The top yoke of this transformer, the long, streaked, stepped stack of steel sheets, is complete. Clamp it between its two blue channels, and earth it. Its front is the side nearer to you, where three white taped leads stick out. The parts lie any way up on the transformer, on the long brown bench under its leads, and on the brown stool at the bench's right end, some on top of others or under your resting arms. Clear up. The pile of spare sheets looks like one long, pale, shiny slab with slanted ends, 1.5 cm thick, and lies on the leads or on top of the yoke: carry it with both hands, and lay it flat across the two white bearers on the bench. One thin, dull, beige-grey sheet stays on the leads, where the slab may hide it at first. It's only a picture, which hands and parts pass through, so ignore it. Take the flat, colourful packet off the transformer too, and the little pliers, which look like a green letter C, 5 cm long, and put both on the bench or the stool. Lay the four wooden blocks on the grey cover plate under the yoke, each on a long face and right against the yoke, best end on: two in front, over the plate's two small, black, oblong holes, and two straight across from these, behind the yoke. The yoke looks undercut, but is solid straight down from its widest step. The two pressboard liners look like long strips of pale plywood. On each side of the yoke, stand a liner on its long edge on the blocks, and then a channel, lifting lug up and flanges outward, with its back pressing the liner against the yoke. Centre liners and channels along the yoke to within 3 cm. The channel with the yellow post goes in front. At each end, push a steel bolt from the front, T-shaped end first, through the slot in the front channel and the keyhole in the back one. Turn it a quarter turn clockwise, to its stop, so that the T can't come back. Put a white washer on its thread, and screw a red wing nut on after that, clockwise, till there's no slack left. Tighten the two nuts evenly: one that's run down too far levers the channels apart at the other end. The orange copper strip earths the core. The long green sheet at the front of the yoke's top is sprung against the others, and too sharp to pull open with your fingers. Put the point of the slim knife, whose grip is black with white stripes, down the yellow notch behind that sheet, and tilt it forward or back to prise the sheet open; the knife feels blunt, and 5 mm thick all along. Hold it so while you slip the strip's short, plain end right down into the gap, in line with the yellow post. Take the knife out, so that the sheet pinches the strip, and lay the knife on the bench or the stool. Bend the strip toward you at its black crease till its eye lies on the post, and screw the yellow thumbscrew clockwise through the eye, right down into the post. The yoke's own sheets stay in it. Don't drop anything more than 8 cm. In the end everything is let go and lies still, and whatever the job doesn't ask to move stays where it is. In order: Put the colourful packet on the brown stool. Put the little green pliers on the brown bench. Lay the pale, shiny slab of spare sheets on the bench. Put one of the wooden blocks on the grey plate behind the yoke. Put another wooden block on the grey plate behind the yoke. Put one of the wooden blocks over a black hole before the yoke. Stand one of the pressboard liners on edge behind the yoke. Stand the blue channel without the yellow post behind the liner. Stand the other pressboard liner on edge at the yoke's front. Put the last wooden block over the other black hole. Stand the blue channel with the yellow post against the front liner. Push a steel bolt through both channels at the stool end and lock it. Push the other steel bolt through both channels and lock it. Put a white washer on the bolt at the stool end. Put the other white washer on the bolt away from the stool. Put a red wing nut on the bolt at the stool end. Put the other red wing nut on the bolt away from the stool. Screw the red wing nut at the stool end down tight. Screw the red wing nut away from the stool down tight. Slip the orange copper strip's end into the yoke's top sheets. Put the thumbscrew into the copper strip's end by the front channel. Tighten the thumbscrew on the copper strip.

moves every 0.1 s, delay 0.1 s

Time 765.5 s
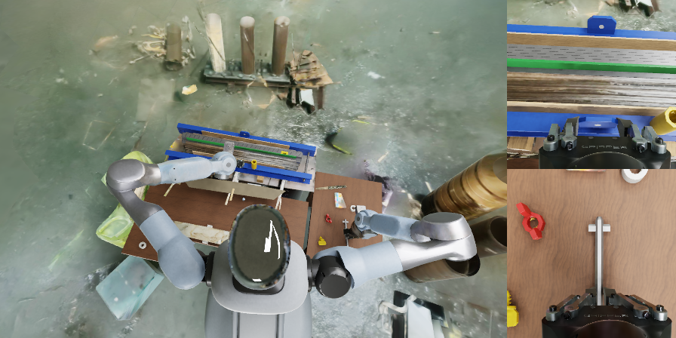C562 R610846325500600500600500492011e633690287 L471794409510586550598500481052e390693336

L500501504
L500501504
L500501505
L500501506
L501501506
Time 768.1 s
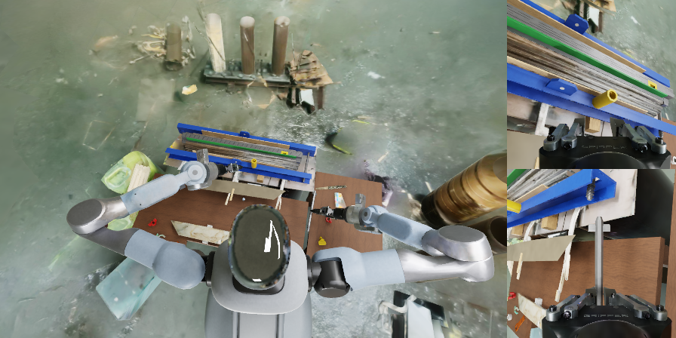C562 R557802348430564533567574498011e632682273 L477775389554570547581442491035e365705303

R450464525511502521490 L510502466493496471500
R450464524510501521490 L509503466493496471500
R463473518508501516490 L507505466493495471500
R477482512506501510490 L508505466492495472500
R480485511505501509490 L508506466492495473500
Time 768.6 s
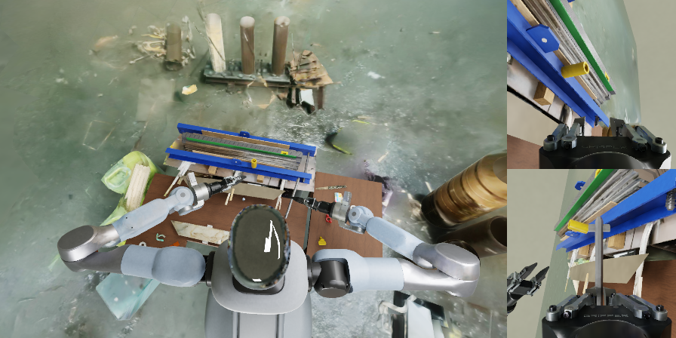C562 R535787358415532542539592509011e637708266 L483773374580535548539408501035e359713285

R477482512505501511490 L508505468493495473500
R469475517507501514490 L507506469493496474500
R463470521509501516490 L507508471493497476500
R465470519508502516490 L507508472493497477500
R472476516507501513490 L507509472493496477500e510531528
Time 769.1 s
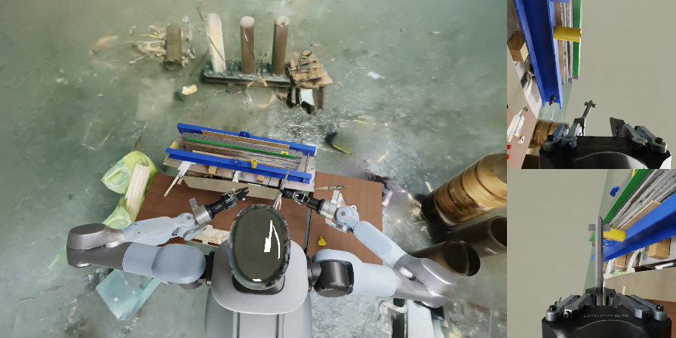C562 R520777365412508546518597517011e634736260 L488771360584497554491401509035e361718290

R481483511505501509490 L508512472493496476500e515544529
R487488508503501506490 L508514472493496475500
R490490506503500505490 L508518474493497476500
R490490506503500505490 L507520476494497478500
R494493504502500503490e498505506 L505517483496498486500e516546495
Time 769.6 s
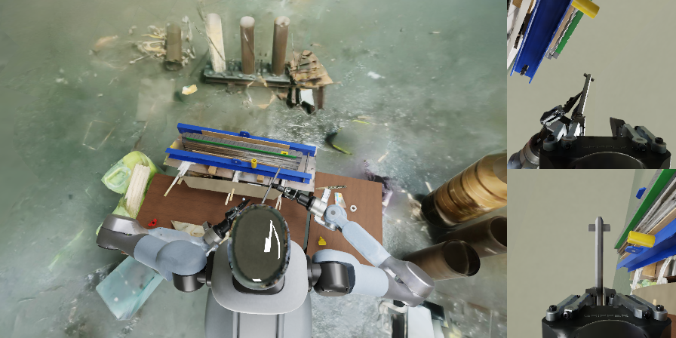C562 R512771369412493547505597522011e628752260 L492775347572466561448416515035e369739305

R497496501e502498505 L504512490497499493500e505529483
R500497501 L500507497498498495500
R500497501 L502505496499499494500
R500497501 L502503497500500496500e503512491
R500497500 Le499505490
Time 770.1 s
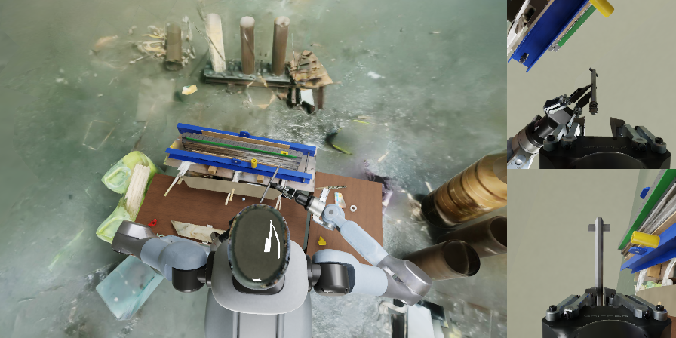C562 R511770369412492547503597523011e627753262 L494779343566458563436425516035e374753303

R500497500 L498501502
R500498500
R500498500
R500498500
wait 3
L509495509501499502500
L518491517503499504500
L522485520504500503500e503506498
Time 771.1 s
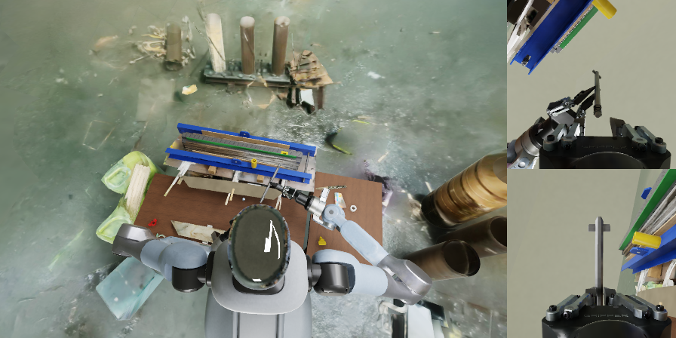C562 R511770369412491547503597524011e628753262 L495780345566459563438423515035e375754301

L521485519504500503500e502507495
L514489514
L511491509502499500500
L506495504
L502496502e500501497
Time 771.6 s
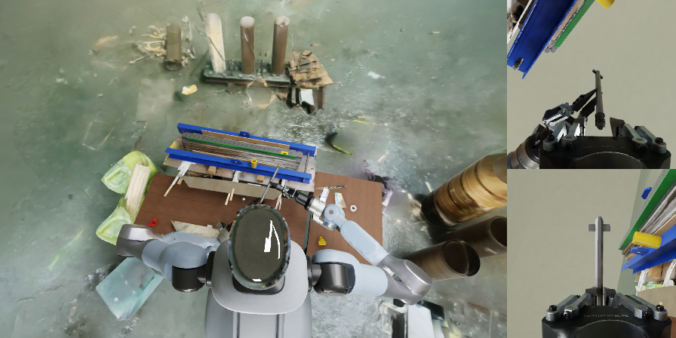C562 R511769369412491547503597524011e628753262 L503775352568459562441420512035e376756301

L501498501500500500466
L500499500500500500466
L500498500500500500477
L501500499500500500487
L501500499500500500487
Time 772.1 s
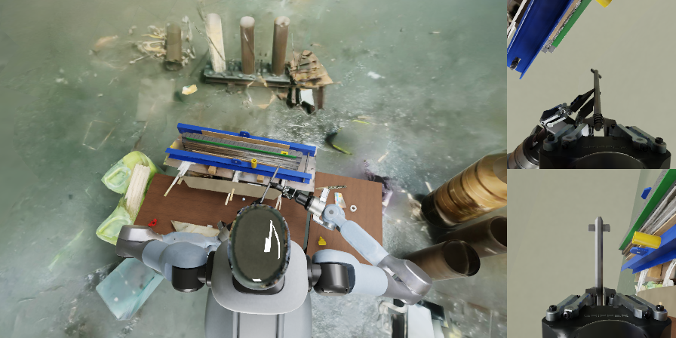C562 R511770369412491547503597524011e628753262 L503775353567459561441420511015e376757301

L500500499500500500487
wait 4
R500499500500500500520
R500499501500500500520
R500500501500500500517
R500503500500500499505
R500503500
R501504500
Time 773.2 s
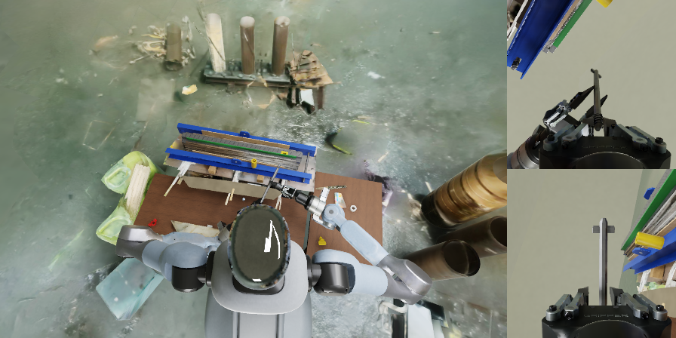C562 R510768369412491547502597524029e628752262 L503775352567459562441420511015e376757301

R501503500
R511505494
R521506488
R529510484
R531510483
R526511487
R518510491
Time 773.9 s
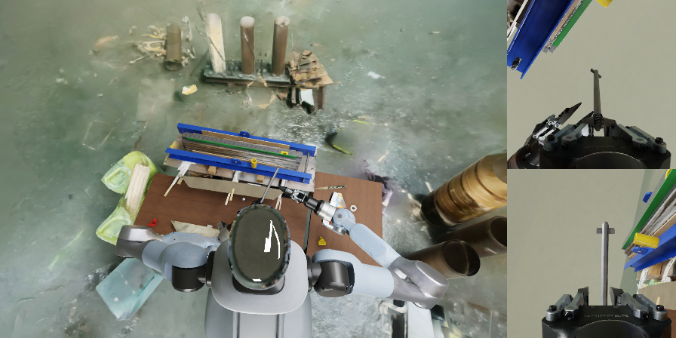C562 R521769363412490546502597525029e633740259 L503775352567459561441420511015e376757301

R509507496
R504506499
R502505500
R502505500
R502505500
R502505500
R502504500
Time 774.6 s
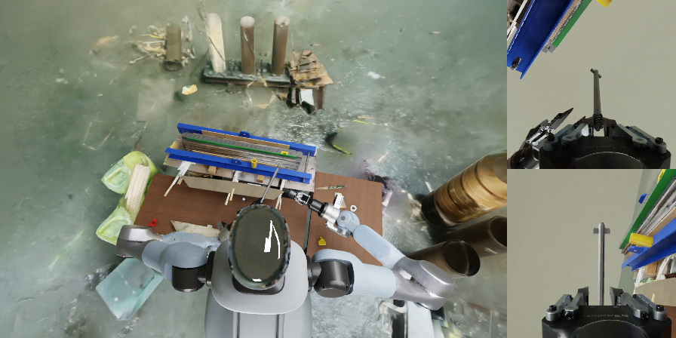C562 R525770362412491547503597524029e634736258 L503775352567459562441420511015e376757301

R501503500
hold
hold
hold
R498502504501499497470 L491502502500499503490
R495503507503498494470 L482504505501499506490
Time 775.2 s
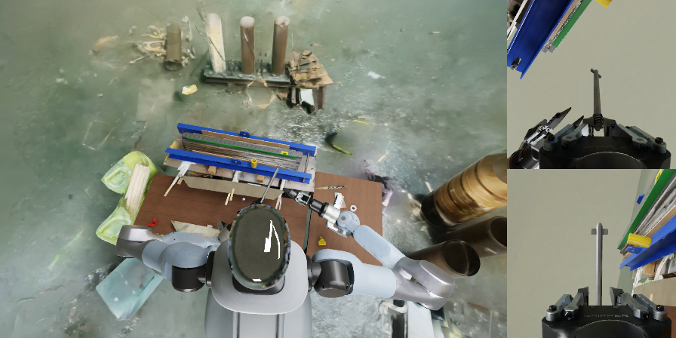C562 R525771362412492547504597524024e634736259 L503775352568459562442419511015e375755300

R492502513506496490480 L465509508503497511490
R491504516508494486500 L454510510504496515490e472461474
R490503521510493483500 L442514513505495519490e470451467
R488504524511492481500 L436513515506494519490
R487503525512492481500 L433515516505494520490
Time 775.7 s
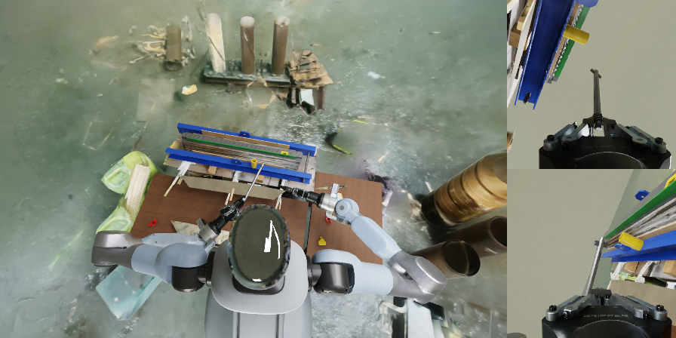C562 R520775368408508537523590538000e632743264 L481780356572473564462407503015e364738290

R487503526512492481500e497509535 L433517515505494521490
R487504525511492481500e498502539 L436515516506495520490
R488504524511492481500 L440514515505495519490
R488503521510493483500 L456510512504496514490
R489502520509494485500 L470506508503497509490
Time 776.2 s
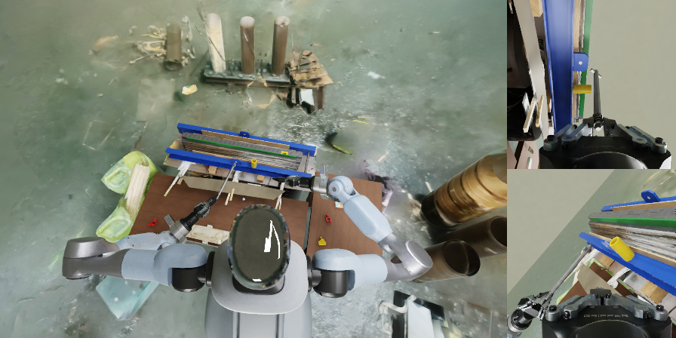C562 R513779379410533528544568559000e629748281 L450787362571492569495400494015e359716278

R489502519509493485500e499487537 L467507509503497511490
R489503519509493484500e501475540 L453510512504496515490
R491504520510493483500 L439513516505495519490
R490504519509493484500 L433515517506494520490
R488505520509493483500 L429515518507493521490
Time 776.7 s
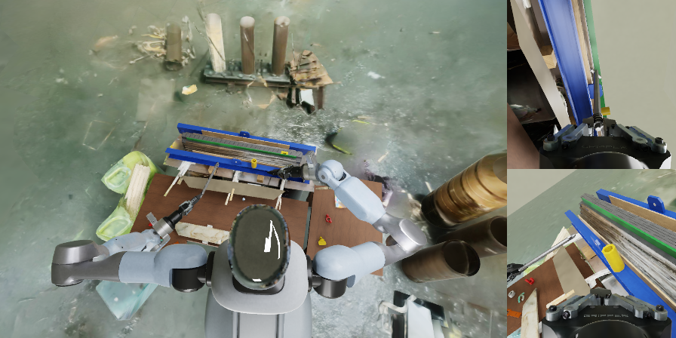C562 R508782388419553525551543574000e626742299 L429792365567505574519403489015e359707274

R489505522510493481500 L429516517506494522490
R488505522511492481500 L428515518506494522490e501487502
R489505523511492481500 L427514519506494522490e501490505
R490508520509493482500e481459539 L433516514505494520490
R492509519509493484500e480464534 L436515513505494519490
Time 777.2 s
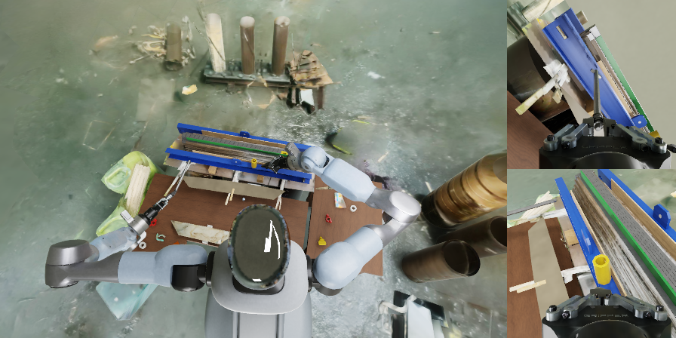C562 R501786398435571527549512586000e620726319 L395799372555520581555418484015e359702272

R496515513506496490500 L449513512504496515490
R499520507503499495500 L459511511503496512490
R501519502e495490507 L478511512501498507490
R499516499e495486507 L492512513500499503490
R501506501 L499507510
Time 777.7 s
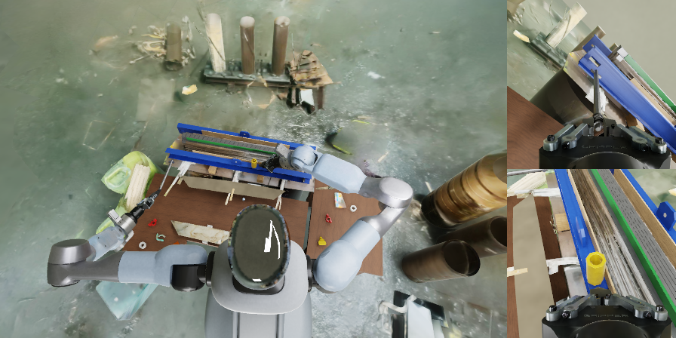C562 R499793403442576530546500589000e615717327 L376805377545527585571431484015e359704273

L498501505
L496499502
L496499502
L496499502
L497499502
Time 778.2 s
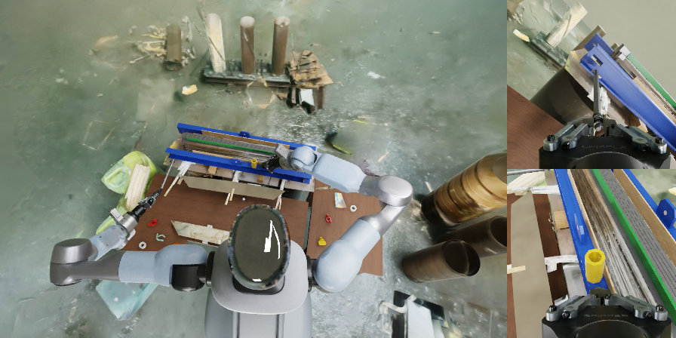C562 R499794403443576530546499589000e614715328 L377807378545527585571431484015e359706274

L497499502
L497499502
L497499502
L497499502
L497499502
L498499501
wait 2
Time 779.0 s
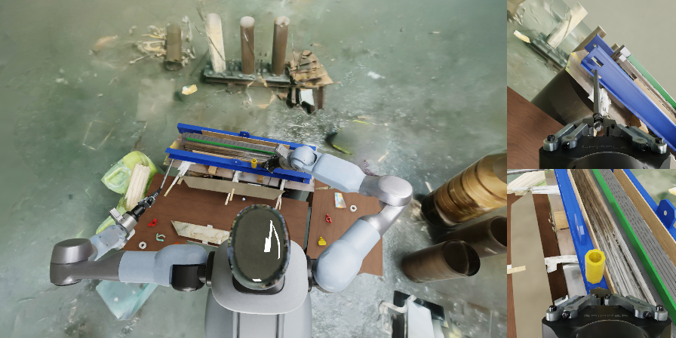C562 R499794403443576530546499589000e614714328 L376806378545527585571432484015e359706274

R500503500
R500507500
R500509501e496489505
R501511500e495485506
R503506502
R503507501
R503507500
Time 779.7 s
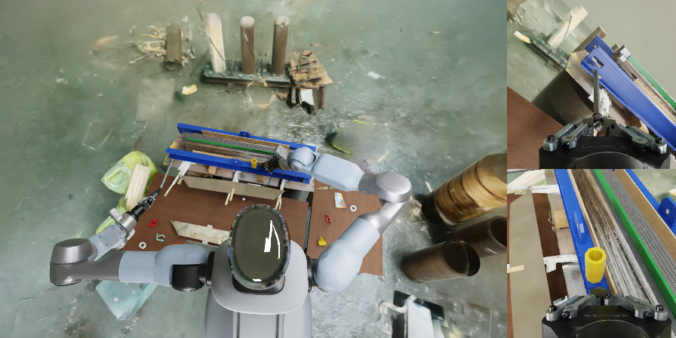C562 R499797403442576530546499589000e613711330 L376806379545527585571432484015e359706274

R503507499
R503507498
R503508498
R503508499
R503508498
R503509498
R504509498
R504509497
R504509497
R504509497
R504509497
R504509497 L500496506500500502490
R504510497 L500492511500501505490
R504510497 L501488515501502505490
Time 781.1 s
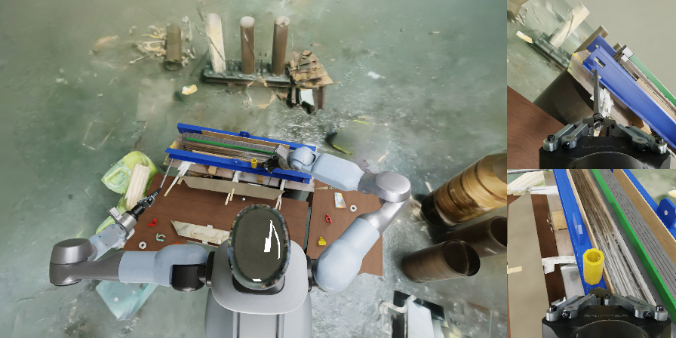C562 R498797404442575531546499589000e612711330 L375806380544529585573433485015e359706274

R504510497 L502489515501501504490
R504510497 L503494513
R504509497 L504496512
R504509497 L504499507
R504509497 L502500503
